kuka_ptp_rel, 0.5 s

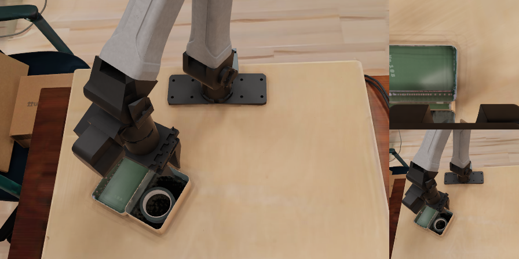R joints -34 79 43 -55 0 82, 185 -72 35, -1 1 -100, -90 44 1, 17. Camera 446 43 745, -43 -10 -90, -5 99 -9

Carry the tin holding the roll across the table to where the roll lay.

PTP_REL {A1 0.32, A2 -1.14, A3 3.99, A4 -5.28, A5 -0.03, A6 -1.91}
GRIP(0.0)
